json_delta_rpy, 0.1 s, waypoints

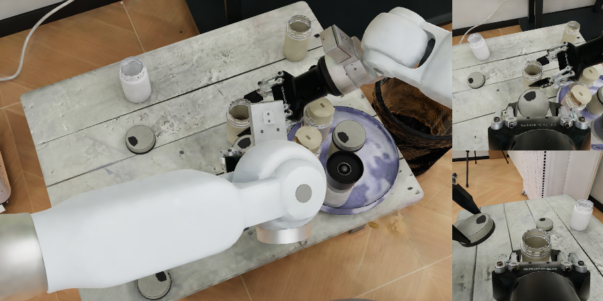R 569 -61 414, 21 78 -58, 97 -26 0, 51. L 477 -36 479, 55 -15 -82, -27 -96 0, 56. Camera 123 156 1265, 42 -18 -89, -39 -92 0

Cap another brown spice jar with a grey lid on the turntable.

{"right": {"position": {"x": -3.3, "y": 0.7, "z": 2.9}, "rotation": {"roll": 0.4, "pitch": -0.2, "yaw": -0.2}, "grip": 0.10}, "left": {"position": {"x": 6.2, "y": -4.5, "z": 8.2}, "rotation": {"roll": 0.0, "pitch": 0.1, "yaw": -0.1}, "grip": 0.15}}
